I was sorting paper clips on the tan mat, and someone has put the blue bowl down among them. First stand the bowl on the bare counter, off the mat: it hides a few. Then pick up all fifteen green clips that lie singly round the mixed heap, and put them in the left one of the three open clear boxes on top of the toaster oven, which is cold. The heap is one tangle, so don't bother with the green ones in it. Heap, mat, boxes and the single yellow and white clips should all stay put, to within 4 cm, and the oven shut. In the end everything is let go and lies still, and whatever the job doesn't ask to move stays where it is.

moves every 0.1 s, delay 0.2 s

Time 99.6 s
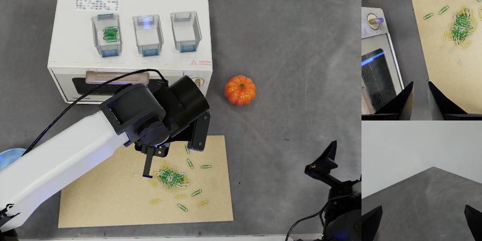C565 R600665311536507593588530464088 L503667314506596527478528406015

L523556458486516507500
L522558461487516506500
L519559468488514505500
L515560473490512504500
L510550483493507502500
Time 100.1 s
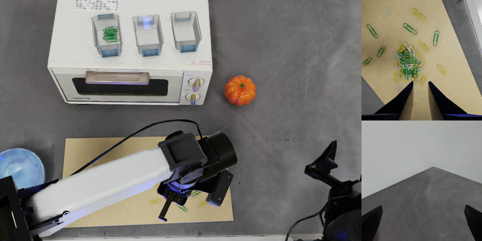C565 R600665311536507593588530464088 L514694295500600504455504411015

L506540489496504501500
L503520496
L501508497
L500502497
L499501497
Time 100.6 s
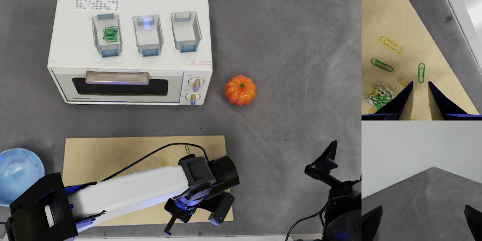C565 R600665311536507593588530464088 L517709291499600499450499413015

L498501497
L498501497
L498501498
hold
hold
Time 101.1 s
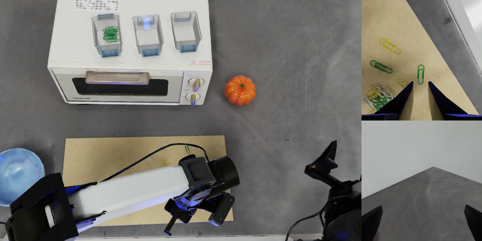C565 R600665311536507593588530464088 L517709291499600498449498414015

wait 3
L500507501500502500500
L500514502500503500500
L501516502
L502512502
L502509502
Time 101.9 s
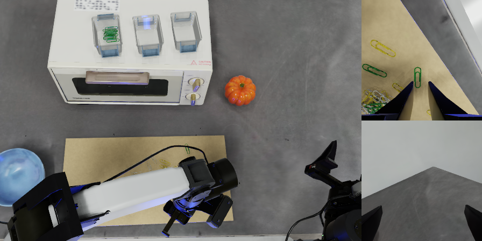C565 R600665311536507593588530464088 L516713290497600498447496415015

L502509501
L502507502501500499484
L502507502501500499484
L500507498499500500494
L500507498499500501494
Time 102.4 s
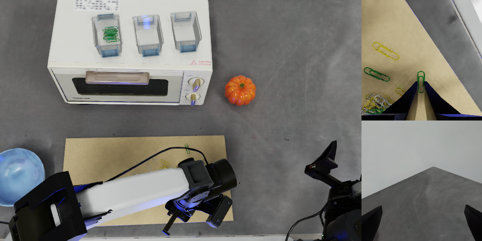C565 R600665311536507593588530464088 L516714291499600500447499415006

L500507498499500501494
L499491498
L499476498
L499479498
L501488500
L501496500
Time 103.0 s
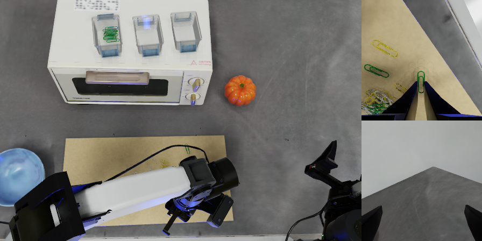C565 R600665311536507593588530464088 L516710291497600498446497416006

L501497500
L501497500
L502497501
L501497501
L501497500
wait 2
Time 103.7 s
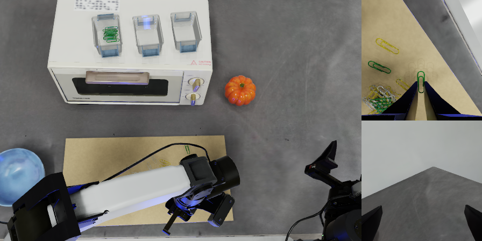C565 R600665311536507593588530464088 L516709291497600498446497416006

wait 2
L499485502500499499494
L498470505501498499494
L492452514505494498494
L485443522508491497494
L478441531511487497494
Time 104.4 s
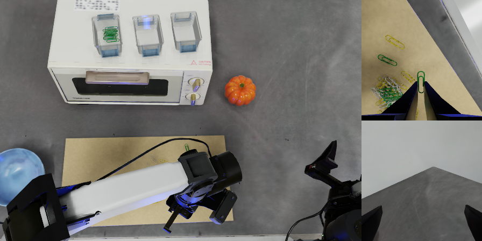C565 R600665311536507593588530464088 L516699292500600500449500414006

L476444537512485496494
L473449542514483496494
L472452545515483495494
L471454548516482495494
L471456550516481494494
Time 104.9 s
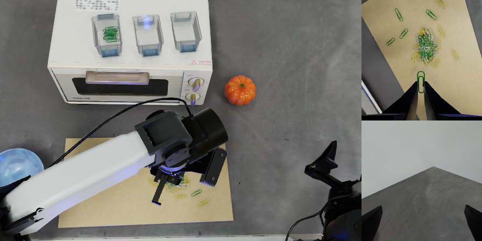C565 R600665311536507593588530464088 L506671309506598521470522407006

L470459553516481494494
L470462555516481494494
L470466557516482494494
L470468559515483494494
L471474563514484494494
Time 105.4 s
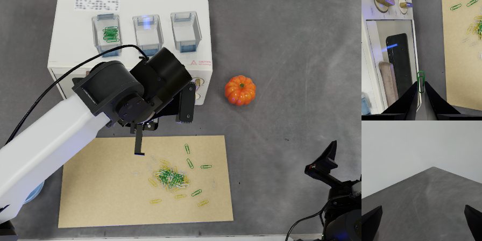C565 R600665311536507593588530464088 L491652333506589545500545411006

L471480565513486495494
L472490566510490497494
L473495567508493499494
L480510558504497500494
L485522547
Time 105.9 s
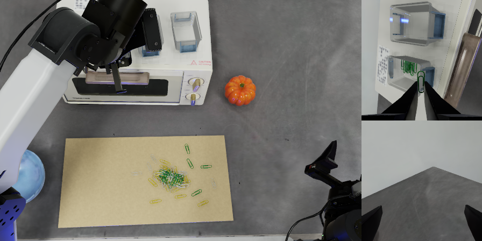C565 R600665311536507593588530464088 L476643362501579561523560423006

L493526530
L497524519
L501518510
L501508507503500499494
L500501506503500499494
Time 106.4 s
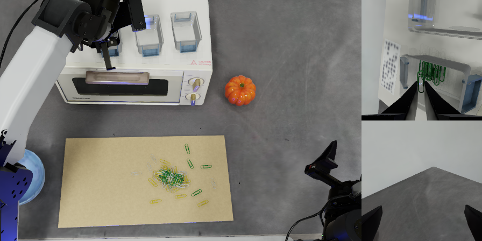C565 R600665311536507593588530464088 L471655374500580560522558422006

L500500505
L499499504
L499499503
L499499503
L500500503
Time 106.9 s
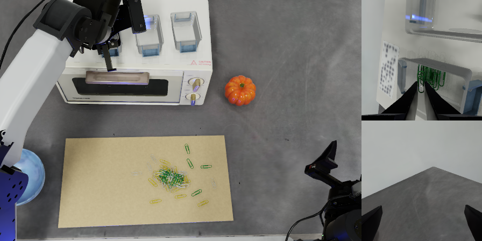C565 R600665311536507593588530464088 L471655374501579561522559423006

L500500503
hold
hold
hold
L499499501500499500514
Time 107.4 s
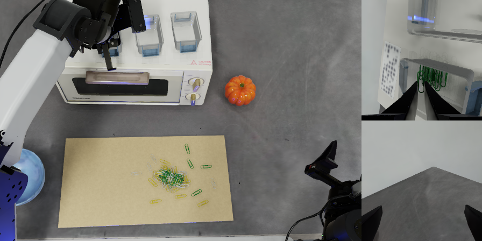C565 R600665311536507593588530464088 L471655375501579562522560423006

L500497501500499500506
L501487497
L503478493
L511472475498501502500
L517474457497502502500
L529498445493512506500
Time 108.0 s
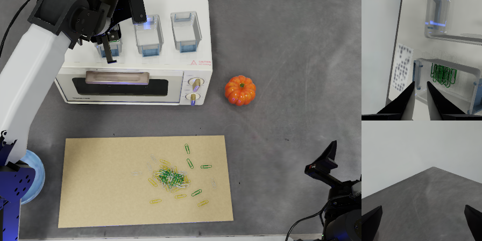C565 R600665311536507593588530464088 L473645373502577564522562425012

L535517443490520509500
L540533449488529512505
L543542455487535513505
L542550460486540514500
L541552463485543515500
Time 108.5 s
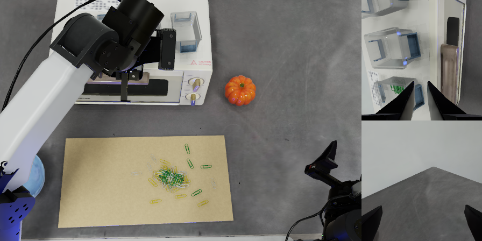C565 R600665311536507593588530464088 L490654349509587548486549414016

L540556467484545515500
L538562468483545517500
L534564470483543516500
L532563471484541516500
L527565475486536514500
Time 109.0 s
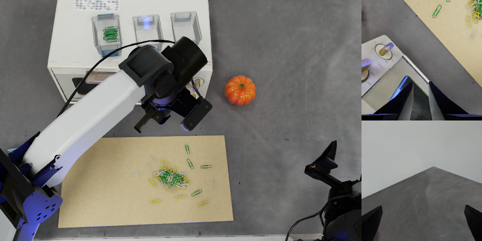C565 R600665311536507593588530464088 L510680336510598517425519436016

L523565477487532512500
L514553484491521508500
L507542489494512505500
L502521494497505502500
L500510496497502501500
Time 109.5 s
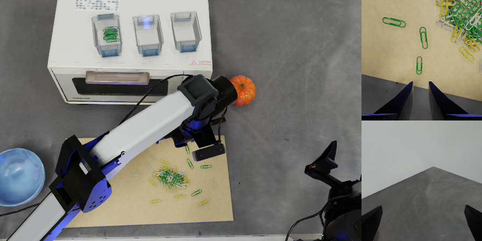C565 R600665311536507593588530464088 L520707329499600500405499470016

L498504495497501501500
L498503495497501501500
L498503495497501502500
L498503495497501502500
L497503495
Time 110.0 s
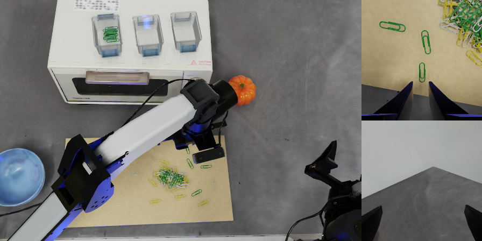C565 R600665311536507593588530464088 L521709329499600499404499472016

L498501496
L499501498
hold
hold
L501506501
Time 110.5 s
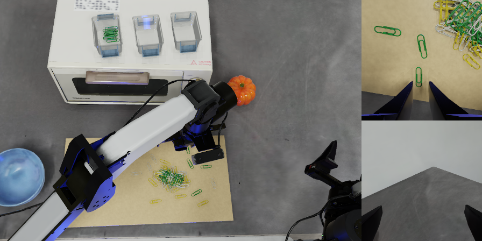C565 R600665311536507593588530464088 L520710327497600497404496472016

L502512504500499499500
L502515504
L501515502
L500513502
L501511502
L501508502501499500483
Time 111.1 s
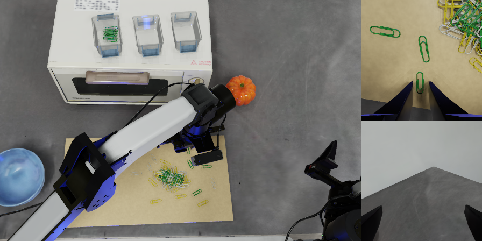C565 R600665311536507593588530464088 L520714328498600497404497472016

L501508502501499500483
L497508501500499502494
L496508501500499502494
L496508501500499502494
L497492501
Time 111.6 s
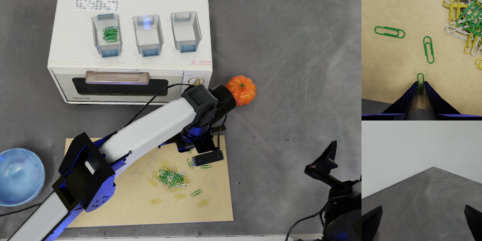C565 R600665311536507593588530464088 L521714328500600498404499472006

L497475501
L496478500
L496489499
L497498500
L499498501
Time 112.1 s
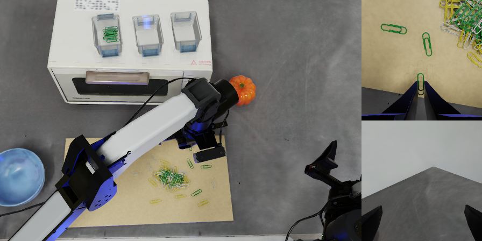C565 R600665311536507593588530464088 L521709328498600497404497472006

L499497502
L499498502
L500498501
hold
hold
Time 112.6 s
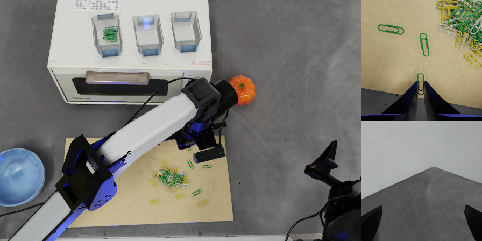C565 R600665311536507593588530464088 L521709328498600497404497472006

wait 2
L497484502501498499494
L494468503502495498494
L484449508505485494494
L476437512509476491494
L471434519513467487494
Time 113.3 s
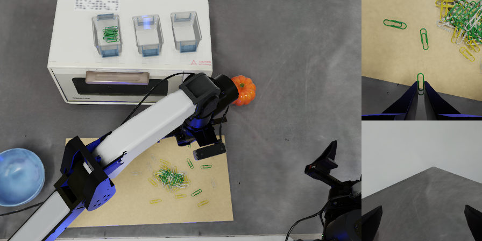C565 R600665311536507593588530464088 L518699329500600500406500465006

L470438522514462485494
L469442526515458484494
L467443529516456483494
L464445533516455482494
L463446536517455482494
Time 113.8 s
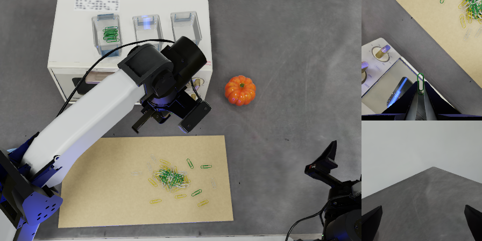C565 R600665311536507593588530464088 L502669339512595528444530423006

L461451540516458483494
L460454544515460484494
L460463550513467486494
L460474555511472489494
L469501551505484494494
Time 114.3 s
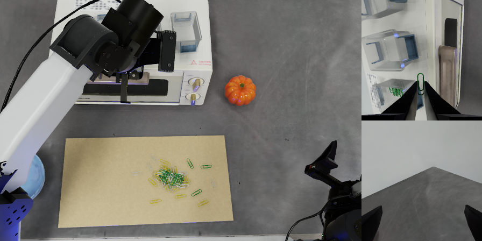C565 R600665311536507593588530464088 L482645358505581558508557418006

L478518544502493497494
L491524529
L499524518502502498494
L504514509503502498494
L504502507505501497494
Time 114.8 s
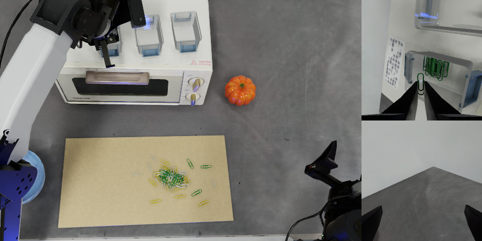C565 R600665311536507593588530464088 L470655373498581559522557421006

L503498505504501498494
L503496504503501498494
L502495503
L502495503
L502495503
